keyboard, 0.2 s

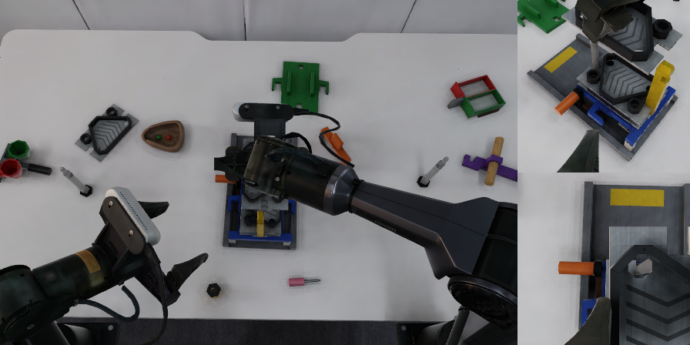R 12 662 292, -3 91 41, 100 3 -1, 79. L -117 602 152, 64 59 50, 63 -3 -77, 93. Camera 858, 0 92 38, 100 0 0

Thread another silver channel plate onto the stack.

R> a4 f1 s4 x41
